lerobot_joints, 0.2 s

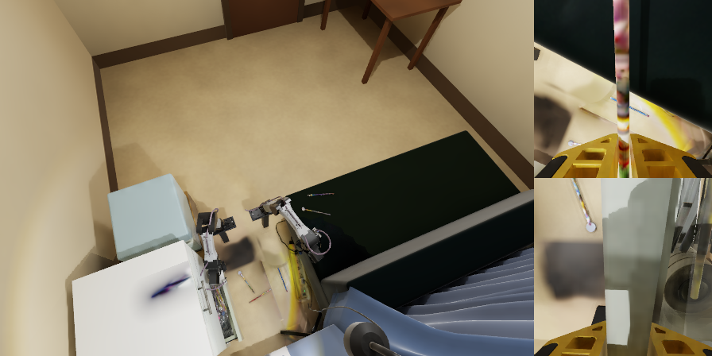R joints -18 100 51 -41 -1 -18, 257 -237 183, -1 3 -100, 1 -100 -3, 20. L joints 14 117 113 -92 -10 -102, 348 279 356, -12 15 -98, 89 45 -4, 5. Camera 609 -64 1914, -43 17 -89, 36 93 0
{"right_j1.pos": -17.8, "right_j2.pos": 100.3, "right_j3.pos": 50.8, "right_j4.pos": -41.5, "right_j5.pos": -0.7, "right_j6.pos": -17.8, "right_grip.pos": 21, "left_j1.pos": 14.2, "left_j2.pos": 116.6, "left_j3.pos": 113.3, "left_j4.pos": -91.8, "left_j5.pos": -9.7, "left_j6.pos": -102.4, "left_grip.pos": 6}

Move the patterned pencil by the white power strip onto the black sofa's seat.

{"right_j1.pos": -19.4, "right_j2.pos": 101.1, "right_j3.pos": 51.8, "right_j4.pos": -41.5, "right_j5.pos": 0.7, "right_j6.pos": -19.4, "right_grip.pos": 0, "left_j1.pos": 19.4, "left_j2.pos": 116.0, "left_j3.pos": 111.9, "left_j4.pos": -89.0, "left_j5.pos": -7.3, "left_j6.pos": -102.0, "left_grip.pos": 0}
